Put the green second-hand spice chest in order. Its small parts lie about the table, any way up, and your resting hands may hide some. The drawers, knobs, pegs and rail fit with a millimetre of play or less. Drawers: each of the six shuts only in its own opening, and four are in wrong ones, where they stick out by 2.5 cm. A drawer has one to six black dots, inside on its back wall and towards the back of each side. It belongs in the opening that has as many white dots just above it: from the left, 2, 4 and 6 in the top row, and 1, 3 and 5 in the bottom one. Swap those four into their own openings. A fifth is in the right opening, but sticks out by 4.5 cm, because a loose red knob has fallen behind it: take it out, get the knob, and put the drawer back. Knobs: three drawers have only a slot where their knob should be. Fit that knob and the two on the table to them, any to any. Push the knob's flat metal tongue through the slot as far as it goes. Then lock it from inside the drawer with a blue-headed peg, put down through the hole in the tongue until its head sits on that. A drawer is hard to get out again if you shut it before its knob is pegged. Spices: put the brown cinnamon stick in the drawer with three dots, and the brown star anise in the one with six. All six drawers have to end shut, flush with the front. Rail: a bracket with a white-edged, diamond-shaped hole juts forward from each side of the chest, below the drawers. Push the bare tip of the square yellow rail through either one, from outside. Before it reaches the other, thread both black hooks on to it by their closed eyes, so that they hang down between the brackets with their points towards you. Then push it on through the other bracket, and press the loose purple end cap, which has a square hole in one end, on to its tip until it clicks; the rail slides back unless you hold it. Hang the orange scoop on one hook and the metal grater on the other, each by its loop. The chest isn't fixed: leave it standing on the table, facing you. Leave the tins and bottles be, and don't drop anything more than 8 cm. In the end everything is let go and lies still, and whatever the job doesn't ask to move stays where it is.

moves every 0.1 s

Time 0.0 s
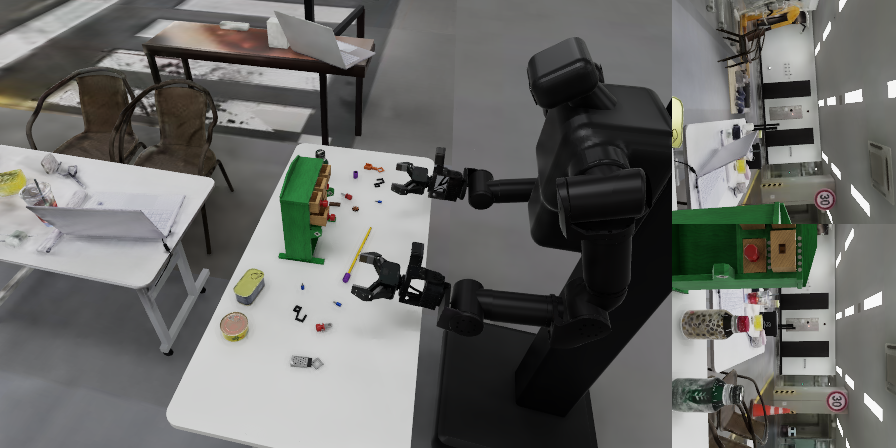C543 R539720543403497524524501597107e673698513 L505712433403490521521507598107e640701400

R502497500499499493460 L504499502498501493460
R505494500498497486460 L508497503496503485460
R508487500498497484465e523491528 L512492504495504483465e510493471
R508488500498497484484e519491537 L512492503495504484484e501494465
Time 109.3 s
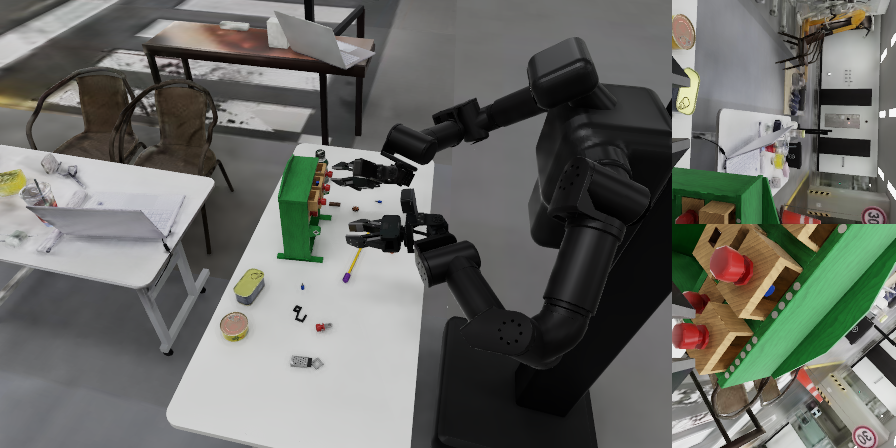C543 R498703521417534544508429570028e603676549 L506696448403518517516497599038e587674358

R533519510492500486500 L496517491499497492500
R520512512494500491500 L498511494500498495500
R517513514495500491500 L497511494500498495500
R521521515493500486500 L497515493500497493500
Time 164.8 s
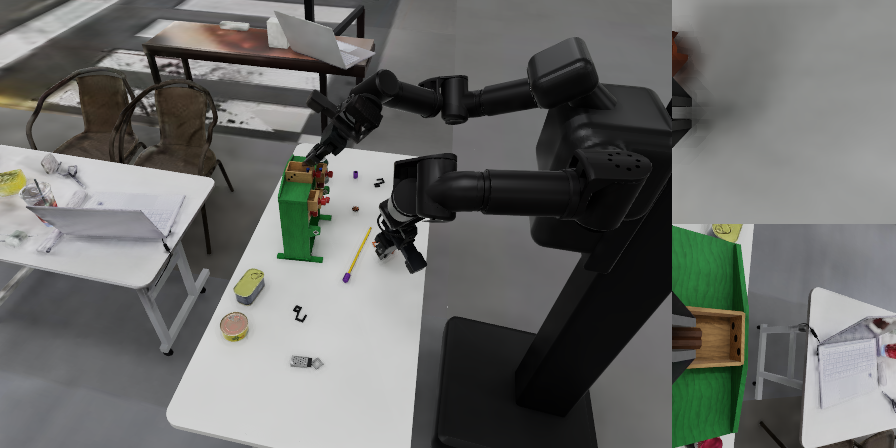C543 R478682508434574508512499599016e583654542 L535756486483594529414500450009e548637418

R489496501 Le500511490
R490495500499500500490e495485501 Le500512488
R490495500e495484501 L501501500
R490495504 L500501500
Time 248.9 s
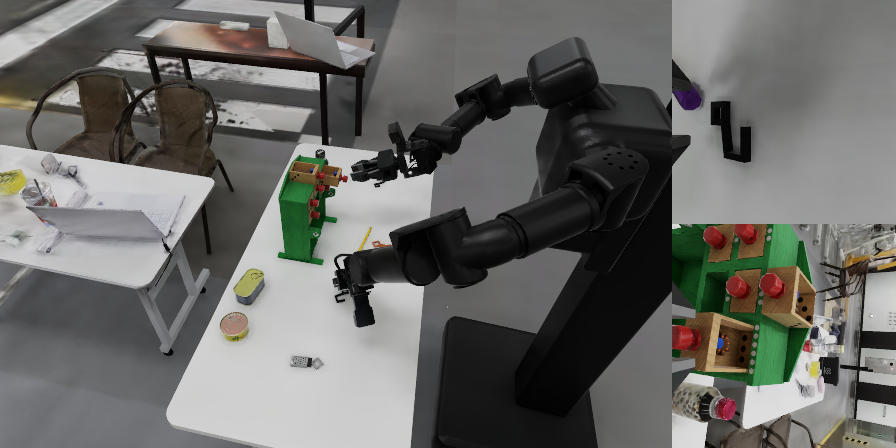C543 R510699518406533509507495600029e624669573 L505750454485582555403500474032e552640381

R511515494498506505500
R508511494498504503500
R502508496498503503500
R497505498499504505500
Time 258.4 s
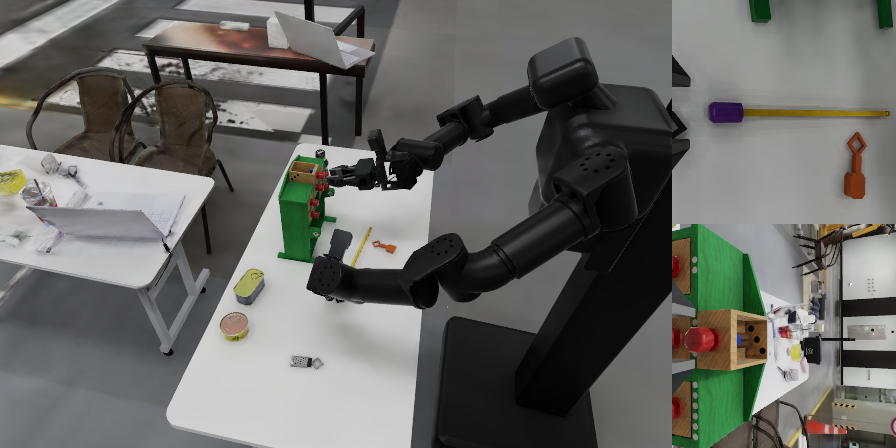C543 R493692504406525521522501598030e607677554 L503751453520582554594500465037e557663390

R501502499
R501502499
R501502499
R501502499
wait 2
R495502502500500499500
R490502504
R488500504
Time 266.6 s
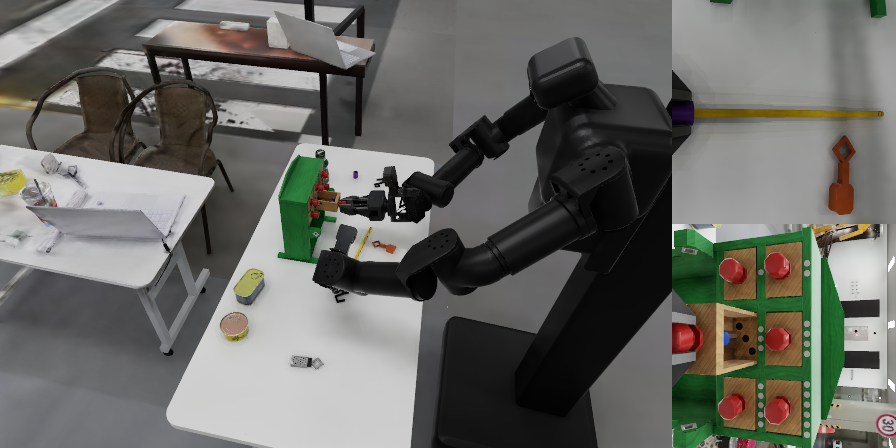C543 R502717502404518521521500598020e618689546 L507757463521581554594500465018e558667397

R497499501
R496499501
R496499501
R489500502
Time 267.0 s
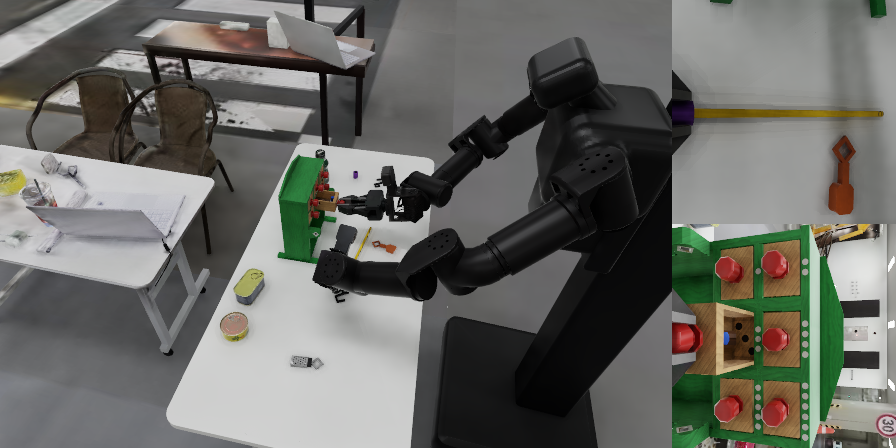C543 R500717502404518521521500598020e617689546 L507757463521581554594500465018e558667397

R482500504
R478499506
R478498506
R487498503
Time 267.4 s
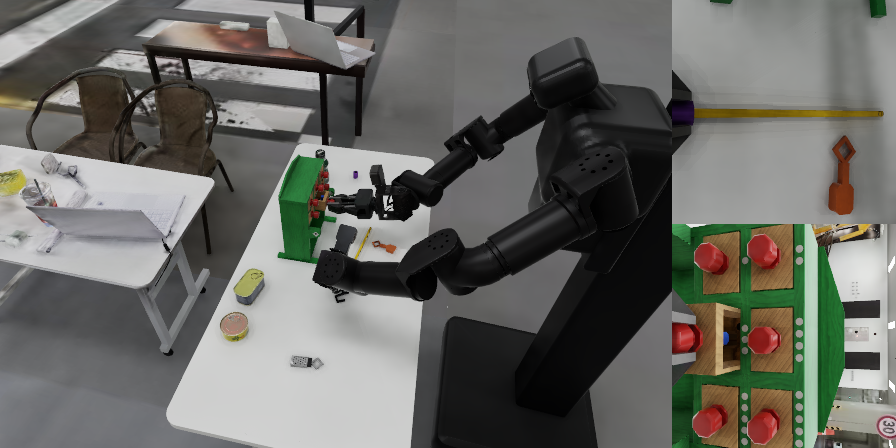C543 R493717504404518521521500598020e613688543 L507757463521581554594500465018e558667397

R489499503
R488500503
R486499503
R492499502
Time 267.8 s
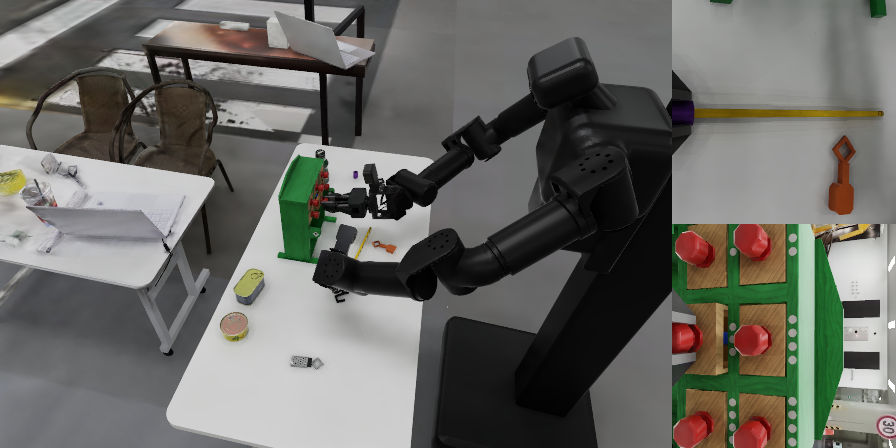C543 R489717505404518521521500598020e611687541 L507757463521581554594500465018e558667397

R494499501
R493500502
R493500502
R497500501500500500514
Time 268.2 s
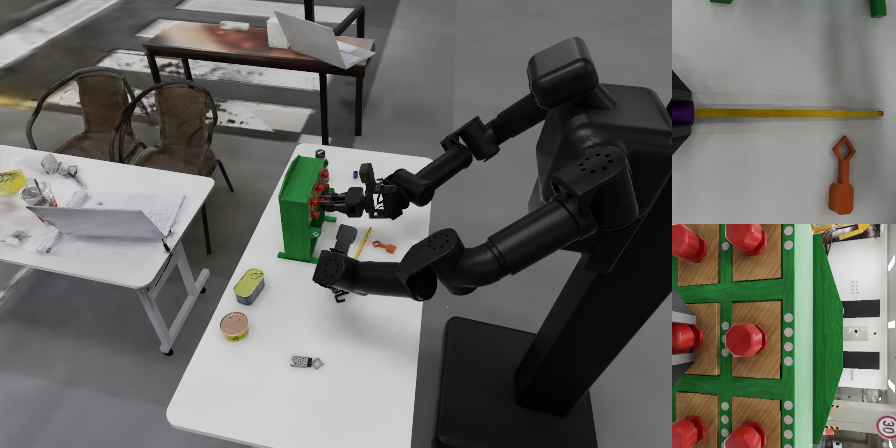C543 R486717505404518521521500598021e609686540 L507757463521581554594500465018e558667397

R499500500500500500511
R500500500500500500507
hold
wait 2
R497500501
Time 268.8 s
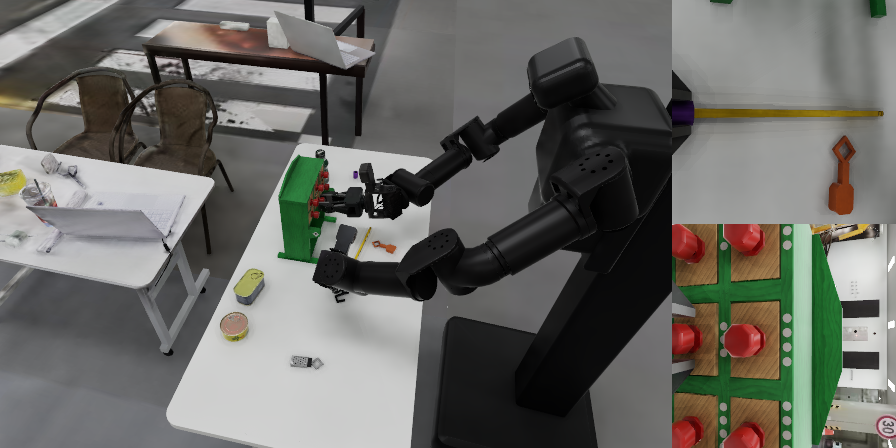C543 R486717505404518521521500598030e609686540 L507757463521581554594500465018e558667397

R494500501
R493500502
R495500501
R498500501
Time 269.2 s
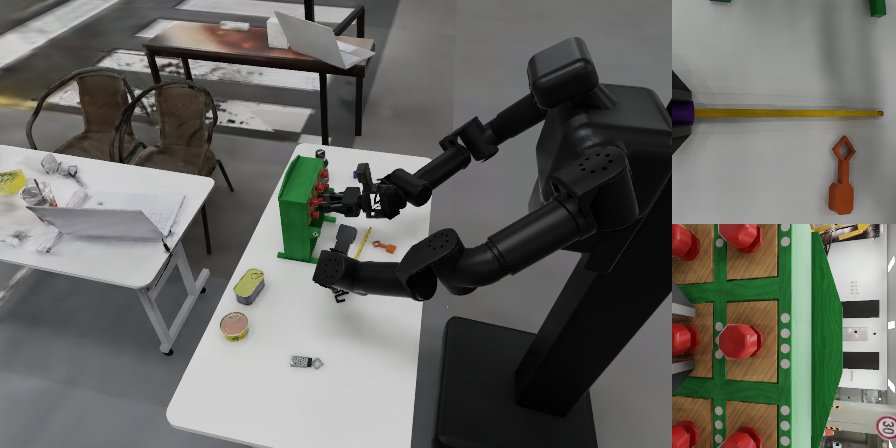C543 R484717506404518521521500598030e608686539 L507757463521581554594500465018e558666396

hold
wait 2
L500489500
L500478500
L501473489502499505490
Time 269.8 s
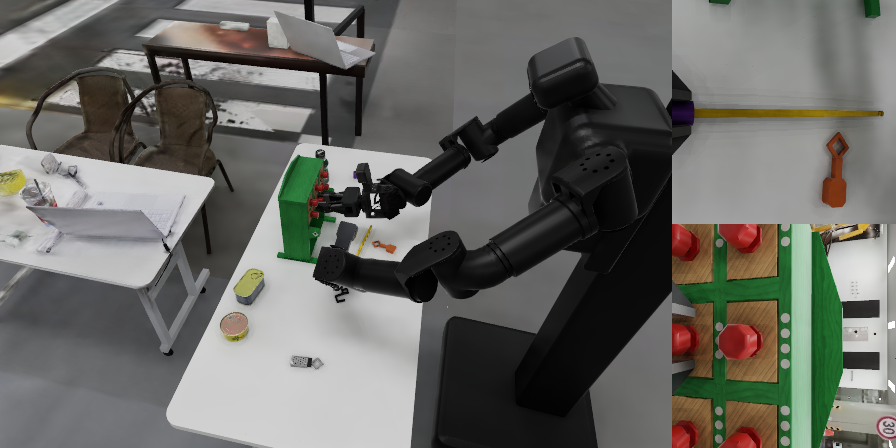C543 R484717506404518521521500598030e608686539 L507752463519582554594501465018e558664391

L503474478504499510490
L506481473503499509490
L499483475503499509490
L491484474504499510490
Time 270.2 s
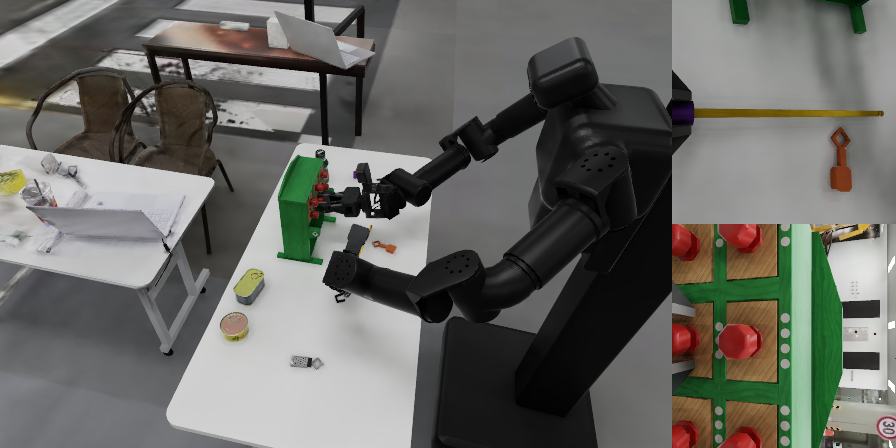C543 R484717506404518521521500598030e608686539 L507745452507581558593515468018e561658373

L488485472503498510490
R510500498e503498508 L486486472503498510490
R520500496e508500513 L485486473504499510490
R523501493 L484488472503498509490
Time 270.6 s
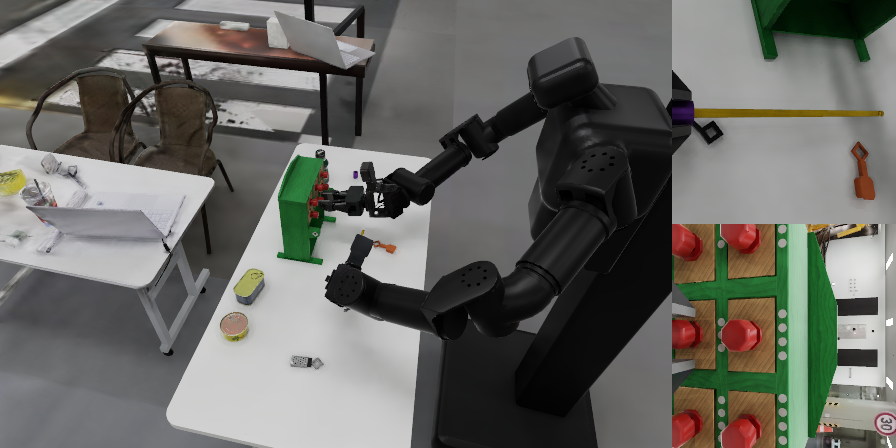C543 R486716506404517522522500598030e608685541 L502740442496579562591528470018e565655365

R528511490500495501500 L483489473503498509490
R533519489501492503500 L481488474504498510490e510501487
R537527491501491503500 L480489473503498510490e510501489
R534530491500492502500 L479489474503497510490
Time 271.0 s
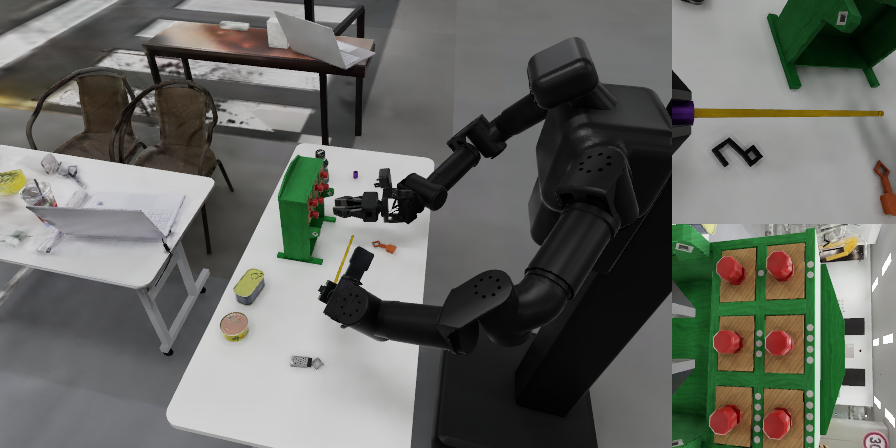C543 R498721503401511512512501599030e617688546 L494735431482574565587543475018e569654359

R532532491500492502500 L478489475504498510490
R531533491501492503500 L478489474504498510490
R521525495501495501500 L486494483502498506490
R520526494500495501500 L484494485501498506490
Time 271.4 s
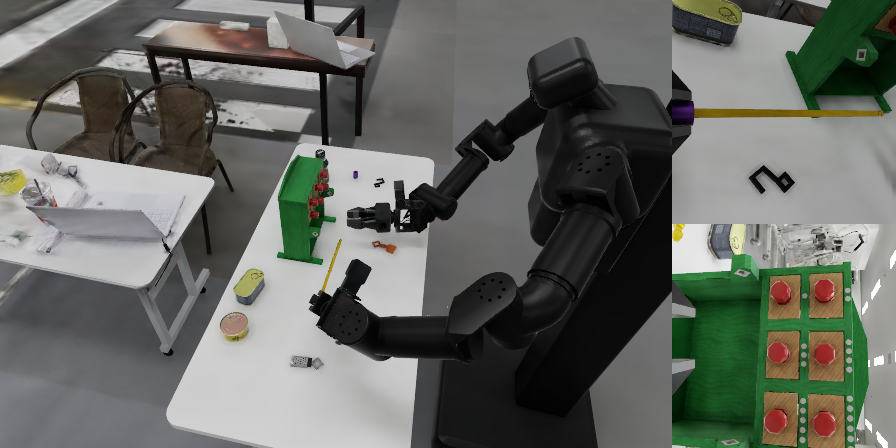C543 R507729501400506503503500600030e623691545 L487732422472569567582554479018e570654358

R522524492500493503500 L479491485502499508490
R526532492501493501500 L477490482503498508490
R520525493500495501500 L483493487503499506490
R511514495e509506492 L484495495502499505490
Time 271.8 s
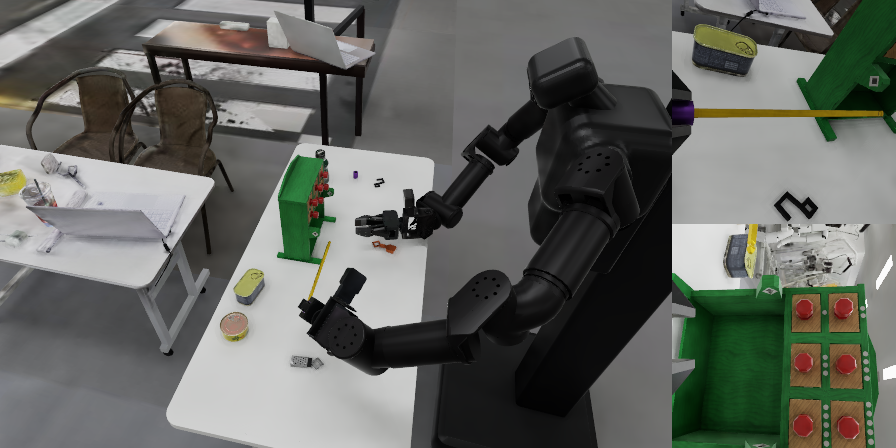C543 R514737499400503496496500600030e626694543 L480729416465563569576562482018e568656361

R506507495 L483496500501499505490
R503503497 L485495503502499505490
R503503497 L487494502502499505490
R503502497 L490496501501499504490
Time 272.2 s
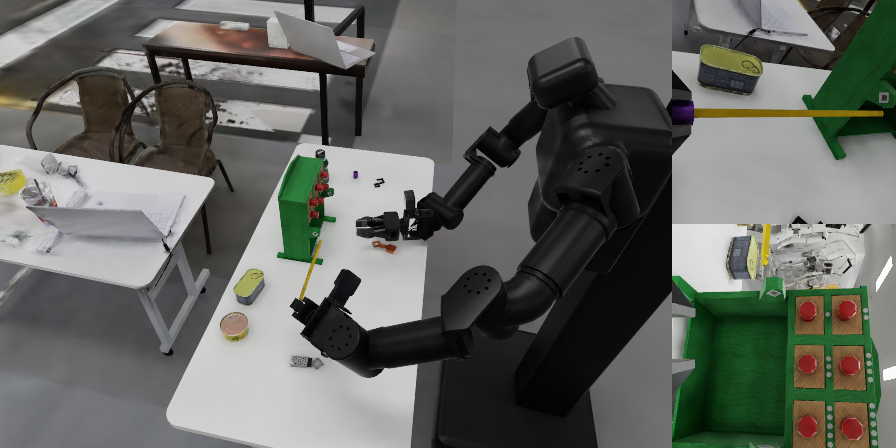C543 R514738499400503496496500600030e627694541 L475728417460560569573567484018e566658365

R503502497 L491496501
R503502497 L491496502501500503490
R502501498 L491495502502500503490
L491496502501500503490
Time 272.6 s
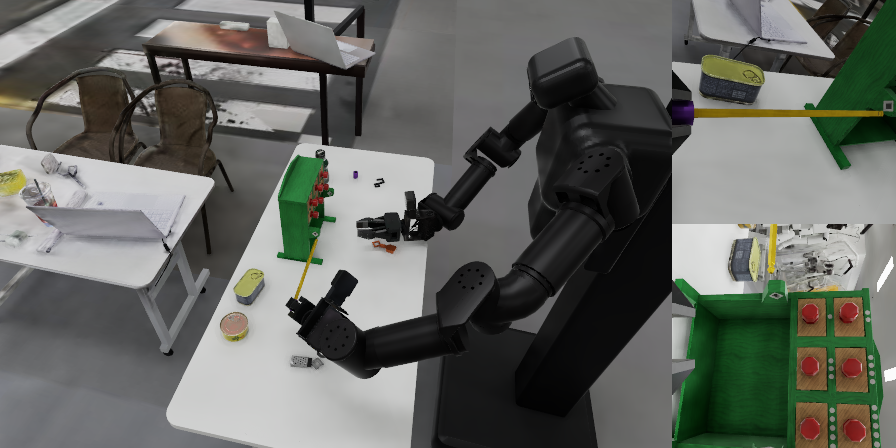C543 R515739498400503495495500600030e627694541 L472728417458558570571569485018e565659368

L494497501
L497497501
L499497501
L499497501
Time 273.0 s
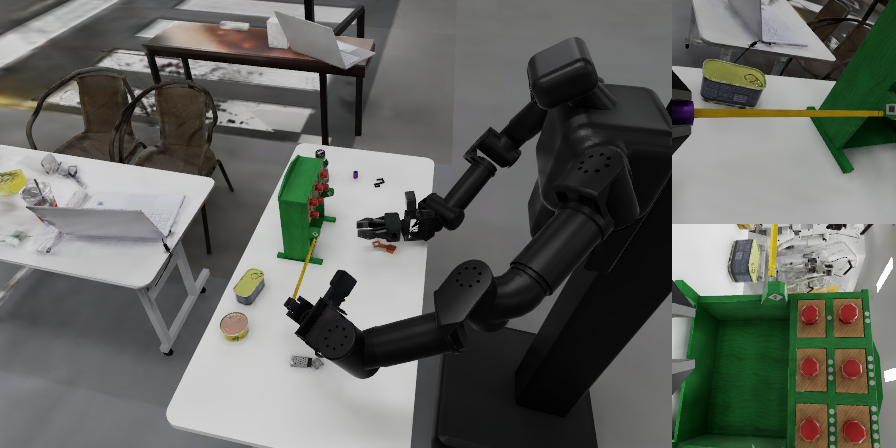C543 R515738498400503495495500600030e627694541 L471728417457557570570570485018e564659370

L499497501
L498498500
L499498500
hold
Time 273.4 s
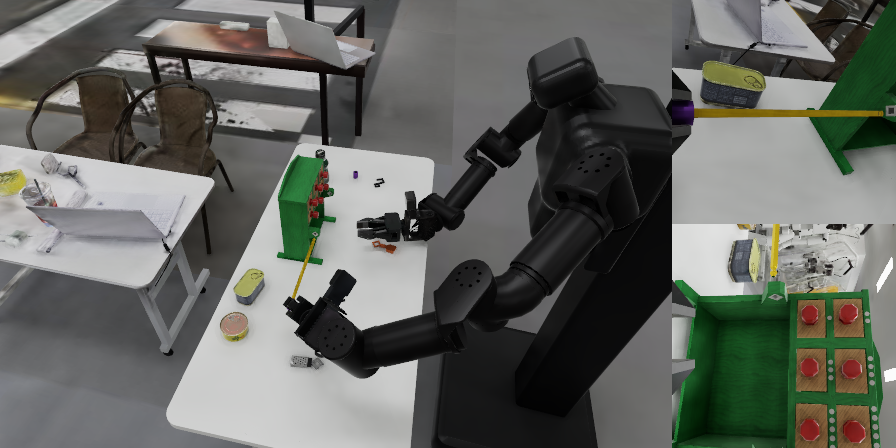C543 R515738498400503495495500600030e627695541 L471727417457557570570570485018e564659370

hold
hold
hold
L500499501
L500498503501500500490
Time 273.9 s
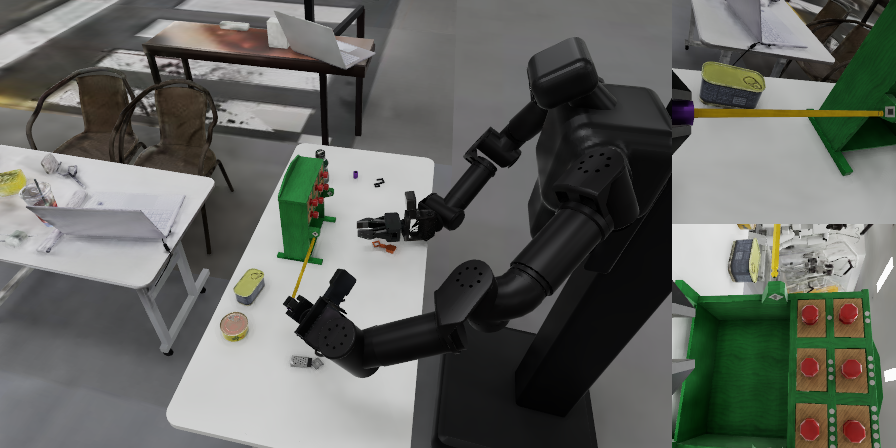C543 R515738498400503495495500600030e627694541 L470727417457557570569570485018e564659369

L501499506
L502499508
L502500507
L502501503
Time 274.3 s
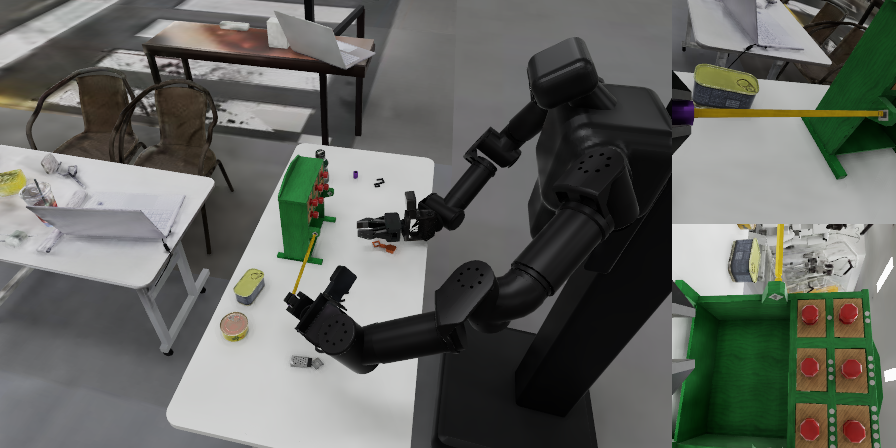C543 R515738498400503495495500600030e627694541 L470726420457556571569571486018e564658369

hold
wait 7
L501500503
L502500505
L502500505
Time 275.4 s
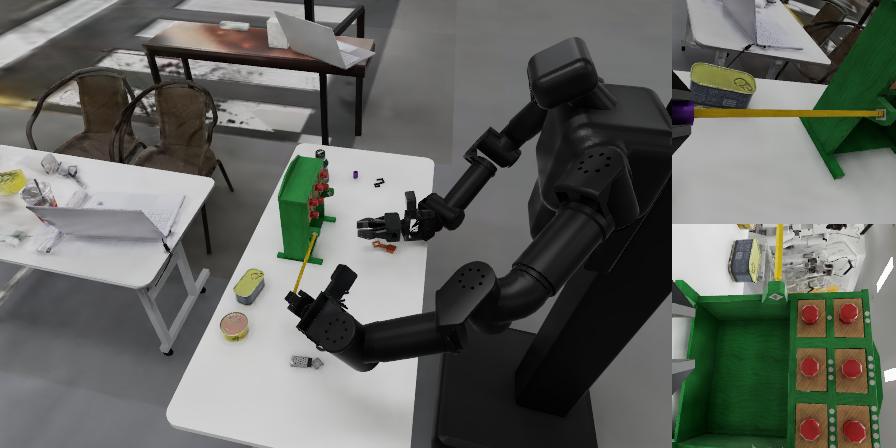C543 R515738498400503495495500600030e627694541 L471726421457556571569571486018e565658368

L502500504
L501500503
L501500503
L501500504
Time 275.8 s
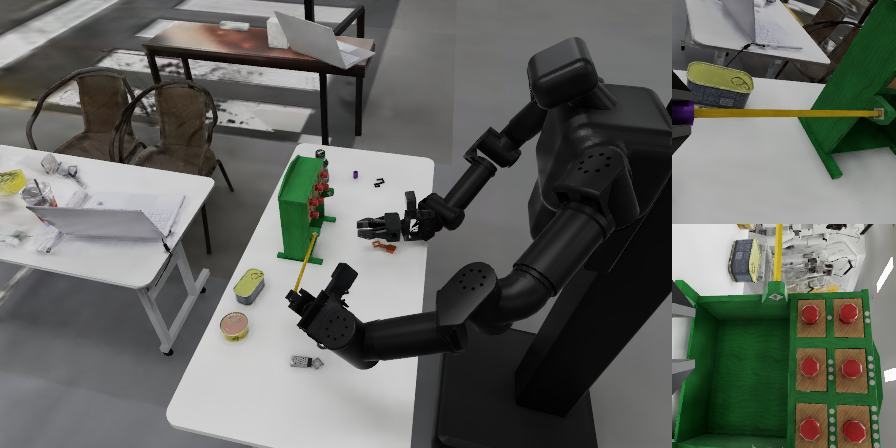C543 R515738498400503495495500600030e627694541 L471727422457556571569571486018e565658367

L501500504
L501500503
L501500503
hold
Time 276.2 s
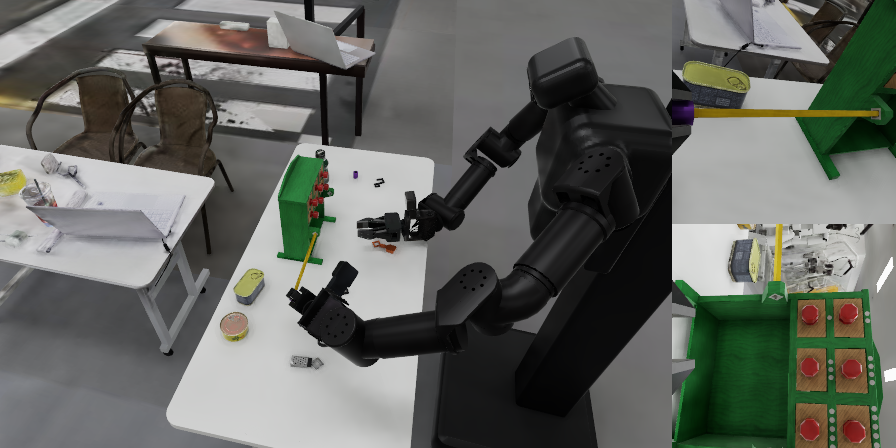C543 R515738498400503495495500600030e627694541 L472727424457556571569571486018e565658367

hold
hold
hold
L501500502
L501500504
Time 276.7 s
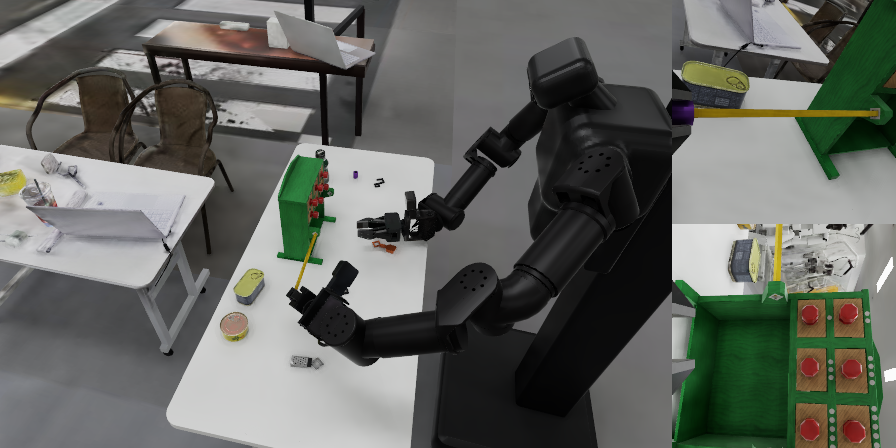C543 R515738498400503495495500600030e627694541 L472727424457556571569571486018e565658367

L501500505
L501500505
L503499515
L505499525
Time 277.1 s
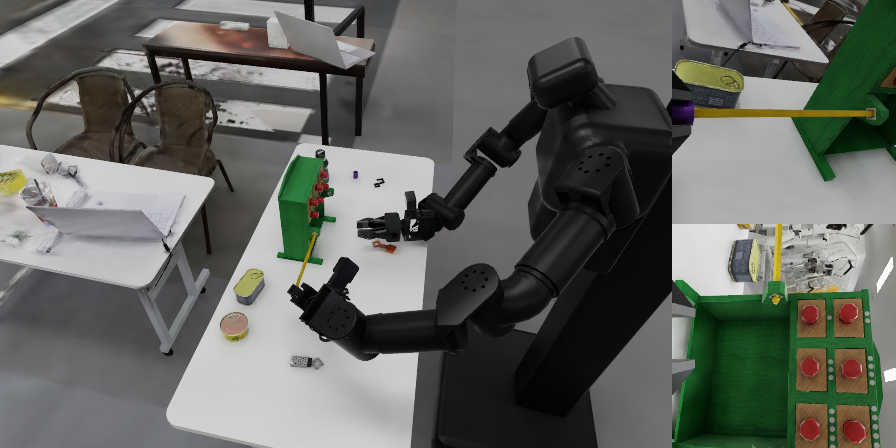C543 R515738498400503495495500600030e627694541 L473727428457557570570571486018e565657366

L508499532
L508499532
L507499531
L507499530
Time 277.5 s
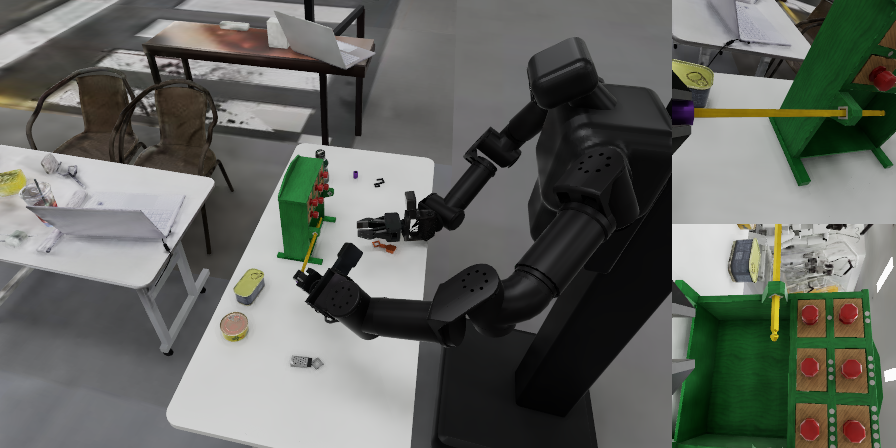C543 R515738498400503495495500600030e627694541 L475727440457557570570571486018e565657366

L505499521
L504499517
L503499516
L504499518
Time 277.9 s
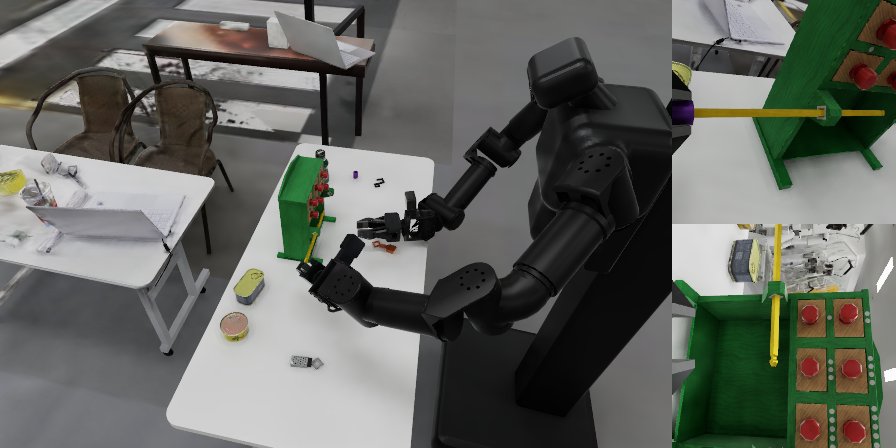C543 R515738498400503495495500600030e627694541 L477727447457556570570571486018e565658367

L503499514
L502499509
L501500507501500500490
L501502507503500500490
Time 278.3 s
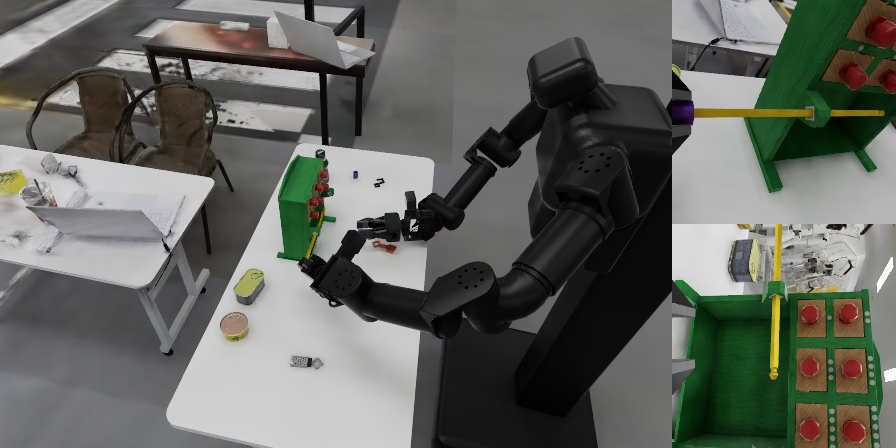C543 R515738498400503495495500600030e627694541 L477727450457556571569571487018e564658368

L502503508503500500490
L502503507503500499490
L501502507503500499490
L501503506503500499490
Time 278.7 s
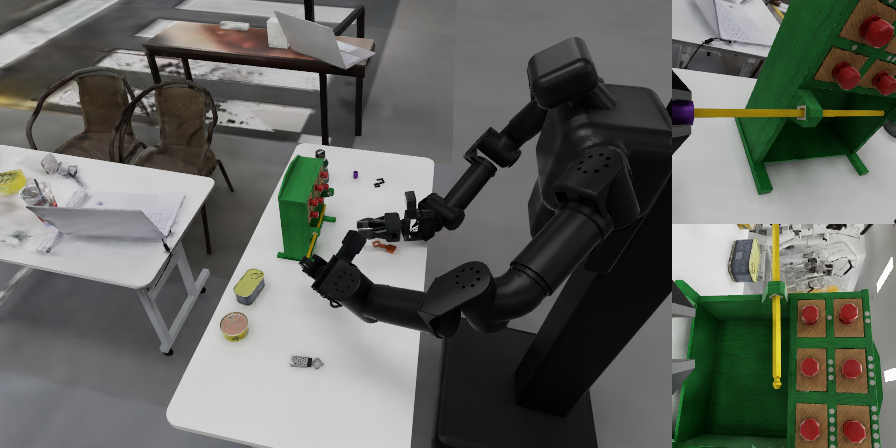C543 R515738498400503495495500600030e627694541 L478728452457553573570571490018e564660370

L501502504502500499519
L500500502501500500519
L500500501501500500516
L500500501500500500505
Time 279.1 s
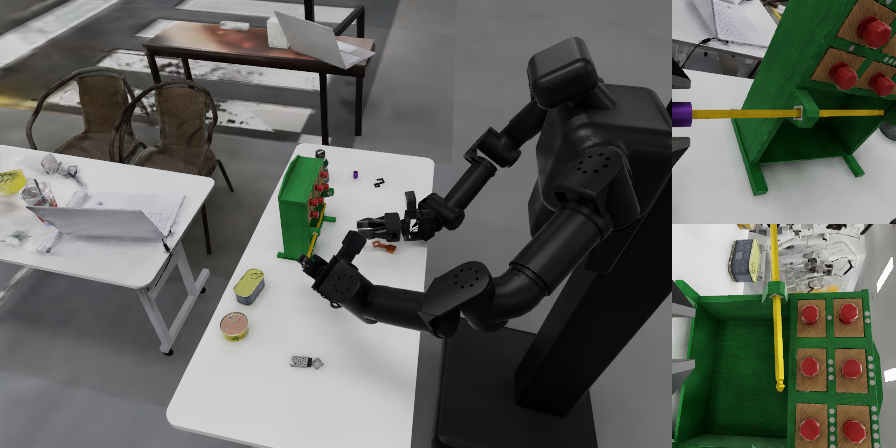C543 R515738498400503495495500600030e627694541 L478728453457552574570571491035e564661371

hold
hold
hold
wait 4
R503502510501499496509 L504495494
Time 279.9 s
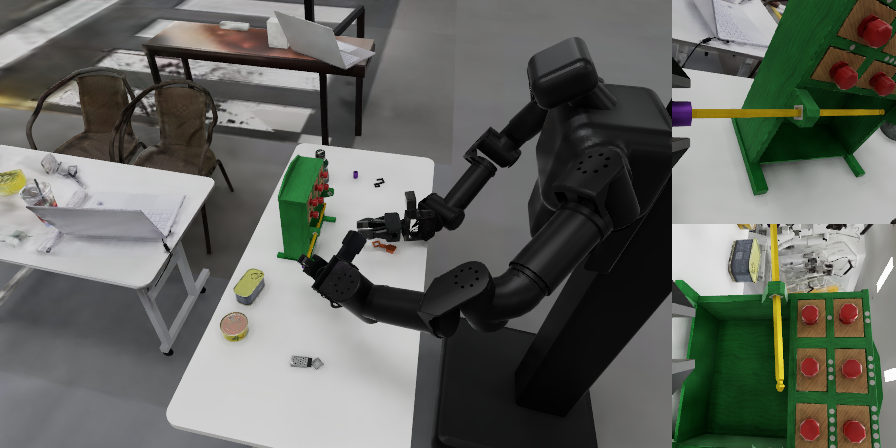C543 R515739498400504495495500600031e627694543 L478728453457552574570571490035e565660370

R507503520501498492509 L508490487
R509502527502498491507 L509488481
R508500526502498491500 L509488482
R508500525502498491500 L510493487505494499477
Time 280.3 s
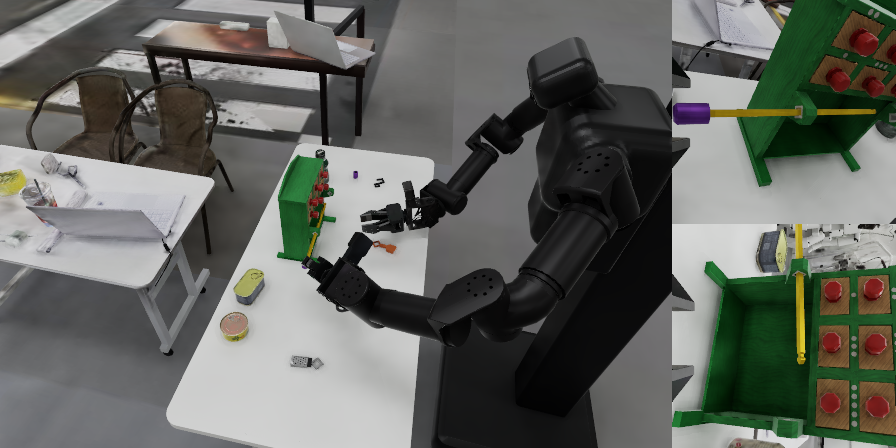C543 R518741507402516493493499600039e631690553 L481724447457552574570571490035e567657364

R508500526502498492500 L511498490509487498477
R508501526501498492500 L516507494510485497484
R508501526501498491500 L517510497509484497500
R507500526502499491500 L516511499509484497500
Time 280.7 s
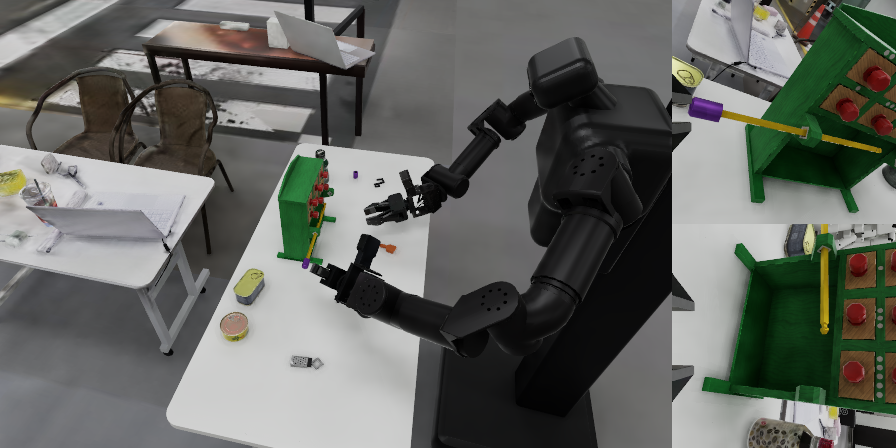C543 R523743518405531491490498599039e635682565 L486725444441543568570569518014e574658357

R506499527502499492500 L516511500510485497500
R507499526502498492500e511484518 L515512499510485497500
R507500527502498491500e511484517 L515514499510484497500
R508501527501499491500 L514513501510484497500
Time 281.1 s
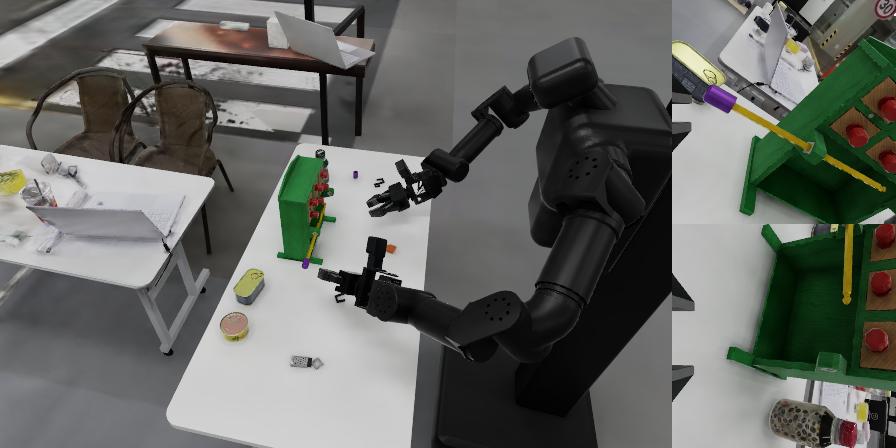C543 R526744528411544490487497599039e639676572 L490729444427535558565562544014e577662356

R508501527501499491500 L515514502510485497500
R507500527502499492500 L514513502510485497500
R506498527502498492500 L514514502509484497500
R507499526502498491500 L514513502510484497500e512522508
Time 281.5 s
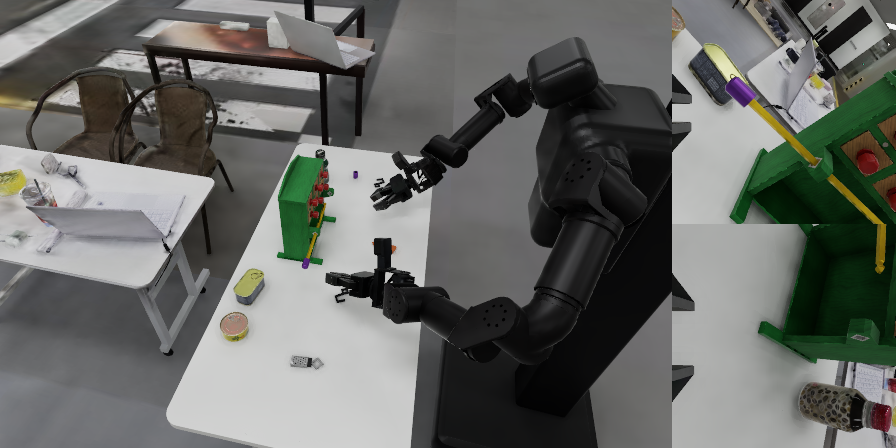C543 R530746537417555489485498599039e641670577 L494732444417531546555554563014e580668358

R506498527502499492500 L514514502510485497500e514524509
R505499526501499492500 L514515501510484497500
R506500527501499491500 L513514502510484497500
R505499528502499492500 L513514502510484497500
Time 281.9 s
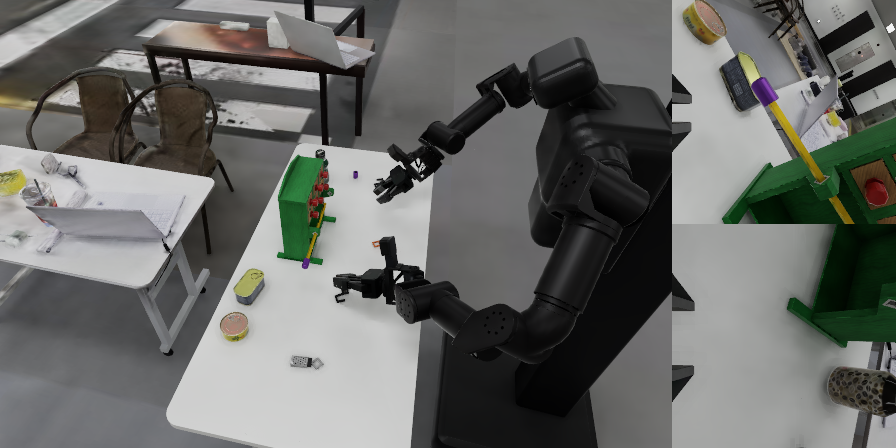C543 R534747548427567488482498598039e641662582 L499737445408528528538541583014e585678364

R505499528502499492500 L512513501510484497500
R506500528502499491500 L512514501511484497500
R506499528502499492500 L512514500510484497500
R505498528502499492500 L513515500510484497500
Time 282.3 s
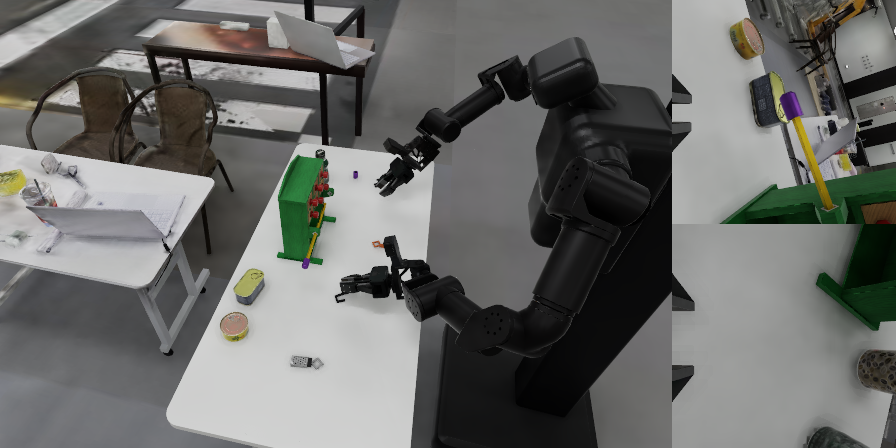C543 R537748557435575488480498598039e641658584 L503742445405528513521529593014e588685370

R506500528502499491500 L512514501510484498500
R504499528502499492500 L512514501510483497500
R505499528502499492500 L512514501510483497500
R505499526502499492500 L510513501509485498500
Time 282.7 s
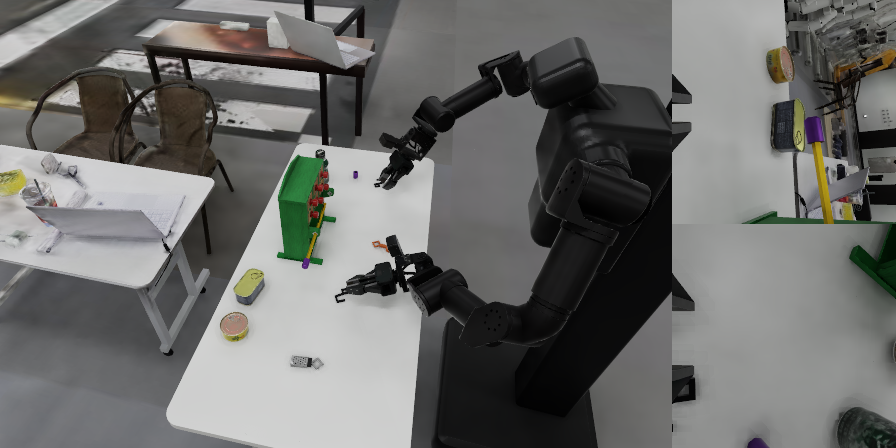C543 R541749568447584489477499597039e640655585 L508747446405530493496513599014e594693380

R503499522501499493500 L509513500508487498500
R502499517501499495500 L508510499506489498500
R500499510e499503499 L505506499503494498500
R500500507500500498500 L504505499503495499500e511506508
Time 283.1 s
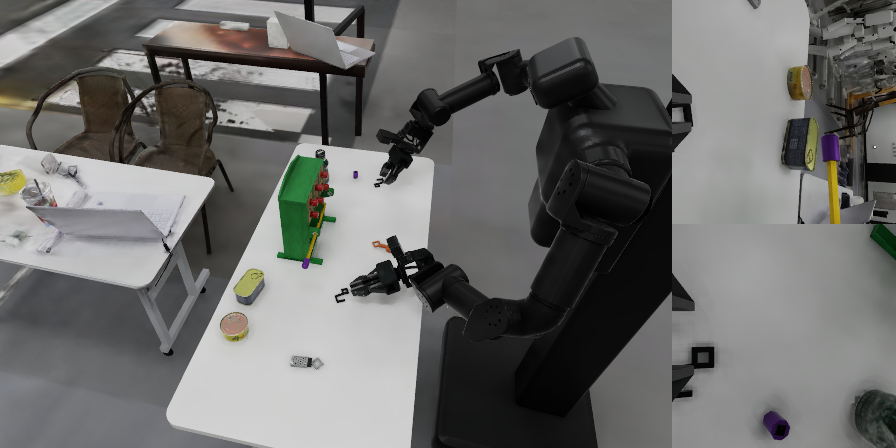C543 R543749574453588490476499597039e638654586 L510749446407532483484506599014e597696387

R502502506499500497500 L503505498503495499500e512507510
R502501507 L505506500504495498500
R500499507501500498500 L504505499503495499500
R501500507501500497500 L504504499503494500500
